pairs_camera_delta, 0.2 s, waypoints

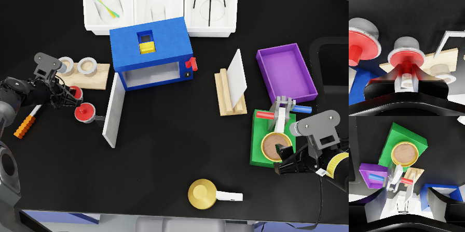R 258 60 674, -15 -21 97, -95 32 -8, 70. L -302 -71 918, 28 -12 95, -90 -37 22, 14. Camera 845, -5 -41 -91

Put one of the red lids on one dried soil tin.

R: position x=+0 y=+0 z=+0 rotation rx=-0.1 ry=-0.1 rz=+0.1 grip=+1 | L: position x=+1 y=-15 z=-13 rotation rx=+0.0 ry=-0.1 rz=+0.5 grip=-9
